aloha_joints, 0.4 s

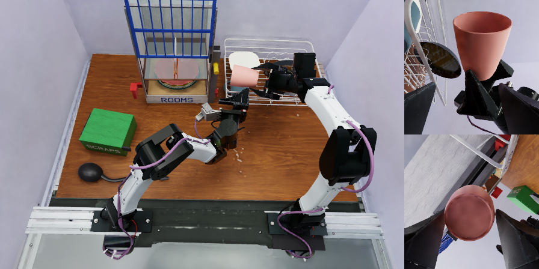R joints 5 102 83 -25 -31 104, 466 -144 221, 58 57 -59, -77 14 -62, 67. L joints -57 125 69 66 -48 -84, 405 -107 191, 99 -12 12, -11 6 99, 84. Camera -168 68 934, 49 -3 -87, 1 -100 5
[-0.990, 2.188, 1.204, 1.156, -0.846, -1.467, 0.98, 0.091, 1.784, 1.457, -0.435, -0.547, 1.821, 0.78]

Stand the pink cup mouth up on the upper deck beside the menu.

[-0.925, 2.224, 1.352, 1.062, -0.784, -1.478, 0.99, 0.091, 1.784, 1.457, -0.435, -0.545, 1.821, 0.30]
